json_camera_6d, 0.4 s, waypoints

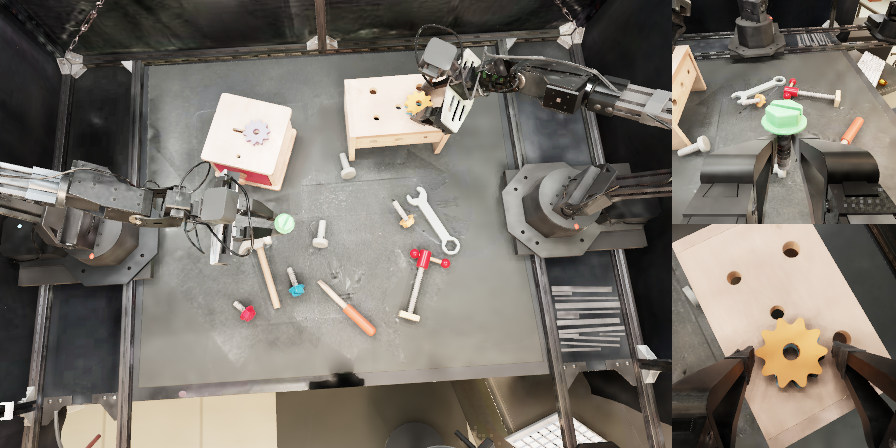R 166 -235 861, -57 -4 82, 35 -91 20, 59. L -98 2 755, 90 14 41, -5 97 -22, 9. Camera 931, 0 -23 -97
{"right": {"position": [0.166, -0.235, 0.861], "rotation": [-0.741, -0.405, -0.535, 0.353, -0.913, 0.203], "gripper": 0.059}, "left": {"position": [-0.098, 0.002, 0.755], "rotation": [0.429, -0.174, -0.886, -0.052, 0.975, -0.217], "gripper": 0.009}}

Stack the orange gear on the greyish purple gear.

{"right": {"position": [0.164, -0.236, 0.859], "rotation": [-0.738, -0.407, -0.539, 0.355, -0.912, 0.203], "gripper": 0.046}, "left": {"position": [-0.098, 0.002, 0.755], "rotation": [0.429, -0.174, -0.887, -0.052, 0.975, -0.216], "gripper": 0.000}}
